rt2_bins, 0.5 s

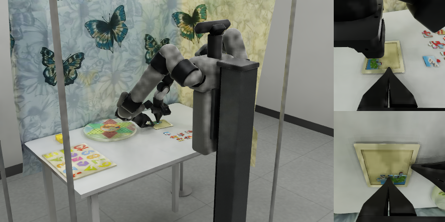R 491 -100 17, 6 0 -100, 17 98 1, 0. L 462 -40 16, -14 -82 -55, -98 21 -5, 0. Camera -1113 1165 818, 72 -60 -34, -64 -77 0

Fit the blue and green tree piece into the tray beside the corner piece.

0 130 135 126 129 128 128 255 129 128 128 128 128 127 255
